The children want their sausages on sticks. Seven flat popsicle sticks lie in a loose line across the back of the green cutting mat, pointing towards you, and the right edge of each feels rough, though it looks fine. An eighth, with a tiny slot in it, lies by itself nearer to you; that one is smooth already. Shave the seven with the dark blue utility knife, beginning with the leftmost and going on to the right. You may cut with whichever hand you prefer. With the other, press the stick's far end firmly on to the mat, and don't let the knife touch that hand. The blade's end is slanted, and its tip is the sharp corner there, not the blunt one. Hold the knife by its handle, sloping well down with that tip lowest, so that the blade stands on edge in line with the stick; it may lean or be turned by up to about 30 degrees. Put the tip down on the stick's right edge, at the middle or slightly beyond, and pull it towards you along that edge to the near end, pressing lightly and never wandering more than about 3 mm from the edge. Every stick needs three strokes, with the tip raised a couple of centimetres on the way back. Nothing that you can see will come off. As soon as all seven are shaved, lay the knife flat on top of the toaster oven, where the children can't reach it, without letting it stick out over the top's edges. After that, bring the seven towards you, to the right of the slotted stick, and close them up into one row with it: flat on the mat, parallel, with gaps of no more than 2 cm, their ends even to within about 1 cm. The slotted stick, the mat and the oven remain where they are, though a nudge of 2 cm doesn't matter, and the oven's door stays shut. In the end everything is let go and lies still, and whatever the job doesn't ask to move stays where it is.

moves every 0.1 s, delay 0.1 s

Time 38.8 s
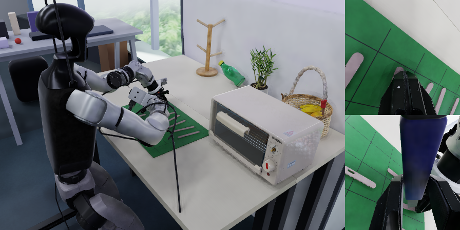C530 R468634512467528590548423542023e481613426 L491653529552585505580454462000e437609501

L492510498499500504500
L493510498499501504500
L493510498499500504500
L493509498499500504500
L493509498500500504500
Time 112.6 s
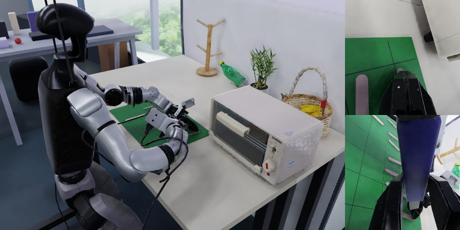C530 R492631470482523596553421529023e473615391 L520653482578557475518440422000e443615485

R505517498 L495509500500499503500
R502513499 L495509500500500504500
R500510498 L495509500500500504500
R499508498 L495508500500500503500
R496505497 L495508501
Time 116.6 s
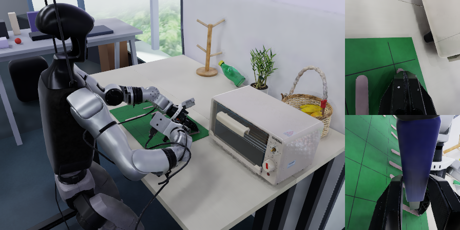C530 R494635470482524595555422530024e474618394 L520653482578557475518440422000e443615485

L494509500500499504500
L495509500500500504500
L495509500500500504500
L495508500500500503500
L495508501
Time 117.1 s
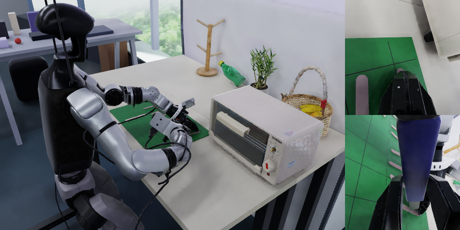C530 R494635470482524595555422530023e474618394 L520653482578557475519440422000e443615485

L495509500500499503500
L495509500500499503500
L495509500500500503500
L495509500500500504500
L495509500500500504500
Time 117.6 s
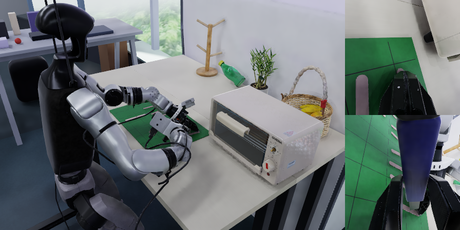C530 R494635470482524595555422530023e474618394 L520653482579557475518440422000e443615485

L495508500500499503500
L495508501
L495508500500499503500
L494509500500500504500
L494509500500500504500
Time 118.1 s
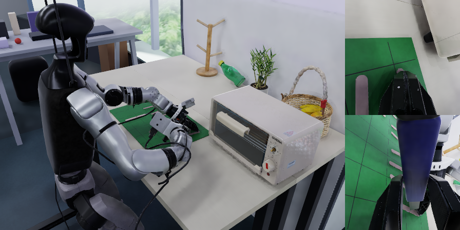C530 R494635470482524595555422530023e474618394 L520653482579556475518440422000e443615485

R500503500 L494509500500500504500
R500506500 L494509500500500504500
R500508499 L494509500500500504500
R500508498 L494509500500500504500
R497505497 L495509500500500504500
R494505496 L495509500500500504500
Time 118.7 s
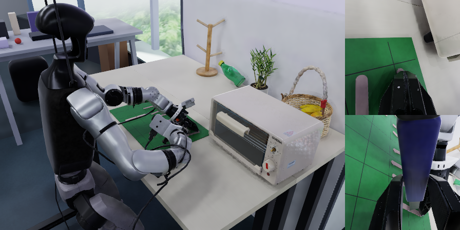C530 R493637470482523596554421529023e473619394 L520653482579557475518440422000e443615485

R488504494 L495508501500499503500
R485504492 L495508501
R481504489 L494509500500499503500
R478504489 L495509500500500503500
R478503489 L495508500500500503500
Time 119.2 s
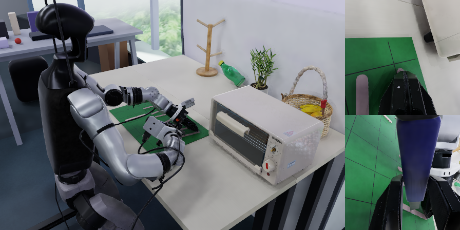C530 R487637467482522596555421528023e470619390 L520653482579557475518440422000e443615485

R478503490 L495508500500500504500
R483499493 L495508500500500503500
R487494496 L495509500500499504500
R497486500 L499501500500500501500
R503480502 L503495500500500499500
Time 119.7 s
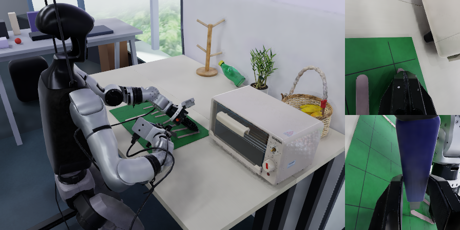C530 R480636464482524595554421530024e465617384 L520653482578557475518440422000e443615485

R507475493495507501490 L506489500
R508472483491514500490 L509482500
R512467484487518499490 L508484499
R516461493488519498490 L507485500498499496500
R521459498488520498490 L508485501499499495500
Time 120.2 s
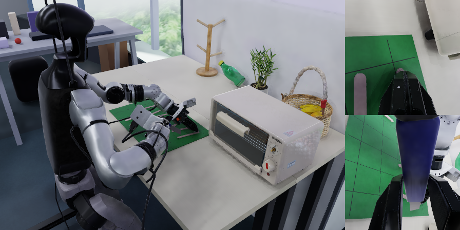C530 R484625460497536593556424531024e465605377 L520653482575561475521442421000e444613485

R523465498486520499490 L508485501499499494500
R517479498490514500490 L508486500499500495500
R519482497489514501490 L508485500499500494500
R523480497487516501490 L507487499499500495500
R520484497489513500490 L506490500499500496500
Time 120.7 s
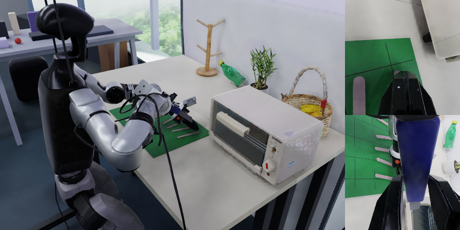C530 R490611460516547587559425530024e470593377 L520652482576560475520442421000e444613485

R522492494487515503490 L503496499
R527492494485517504490 L501498499
R526488496488515502490
R530498491485517504490
R537491491485518501490
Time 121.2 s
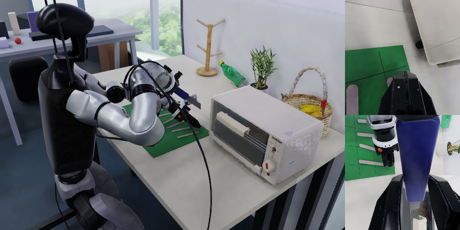C530 R497599462531561574562429533024e481584388 L522649482578557475518441422000e444612485

R535485495489516499490
R538489492488517499490
R541488492487518499490
R538485494489516497490
R542489490489516498490
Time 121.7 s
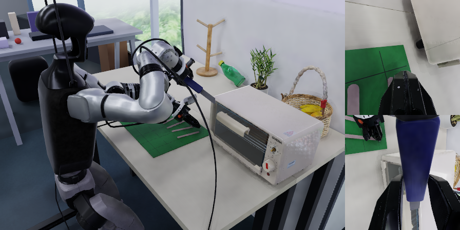C530 R509592462544571555565433535024e485576398 L522649482578557475518441422000e444612485

R545491488488515497490
R543489490489514496490
R544495486488514496490
R546499484488513496490
R545499483488513495490
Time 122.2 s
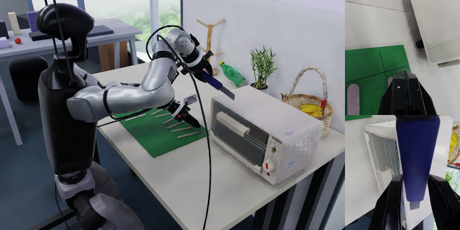C530 R525589459554577533569437536024e486571407 L522649482578557475518441422000e444612485

R543503482488512495490
R542508480488512495490
R542512479488512495490
R542515481487511494490
R541517483487510494490
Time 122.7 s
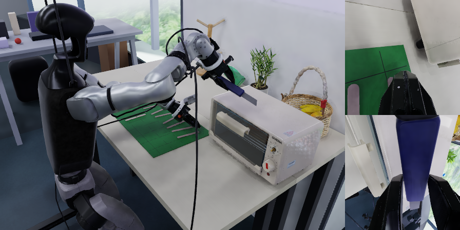C530 R541594454560579511570440539024e487572415 L522649482578557475518441422000e444612485

R541518483487510494490
R529510485491508495490
R516501486495506496490
R508495487498505497490
R505496492498503498490 L497491506504495504500
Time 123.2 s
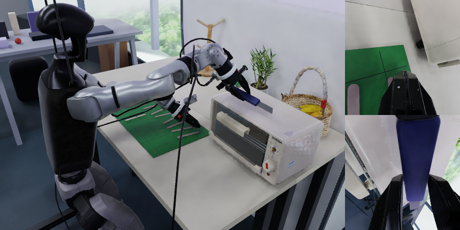C530 R552601452564577497571442540024e487575426 L522649482578557475518441422000e444612485

R504496493499503498490 L495481512509491507500
R504496493499502498490 L490476521512489508514
R503496496 L485480527513489508506
R502497496 L480489532514490508505
R501498498 L480493529513492506500
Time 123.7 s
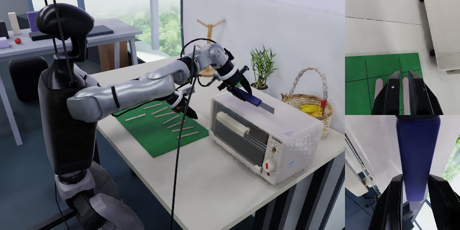C530 R553600450565576496571442540024e487575426 L519643489574567492533454418008e444614484

R500498500 L483497524511494505500
L486498522510496504506
L488499518508497503506
L489501516508498502500
L492501512507499502500
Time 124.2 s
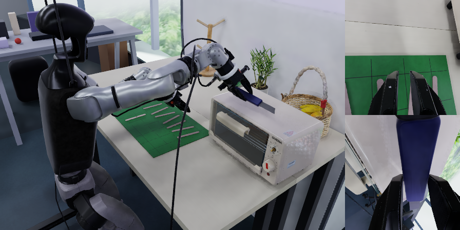C530 R553600450565576495571442540023e487575425 L511642500569572509544468416012e442616485

L494500510506499502500
L494500508505499502500
L494501508505499501500
L494501509505499501500
L495501508505499501500
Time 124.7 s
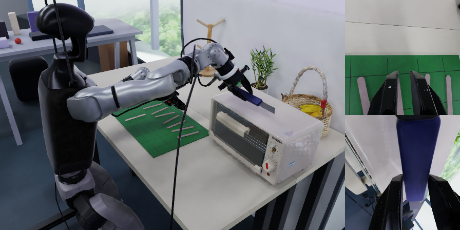C530 R553600450565576495571441540023e487575425 L508642504568572514545474415012e440618486

L497500505504500501500
L498501503
L499501502
hold
hold
